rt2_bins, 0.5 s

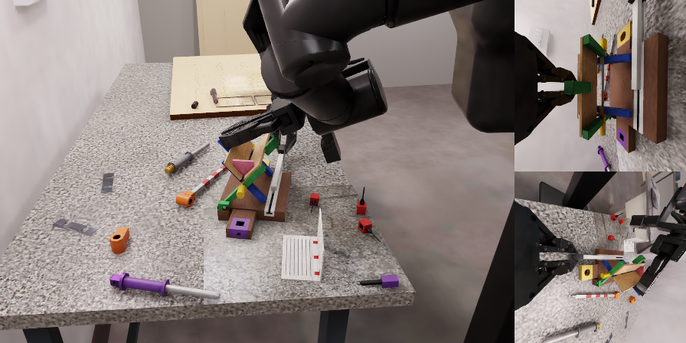R 353 -197 41, -2 71 -70, 100 3 0, 14. L 444 -10 142, 89 3 -45, -4 100 0, 16. Camera 242 755 499, 16 -86 -48, -98 -18 0

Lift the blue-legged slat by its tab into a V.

0 127 162 128 128 128 128 255 128 128 128 128 128 128 255
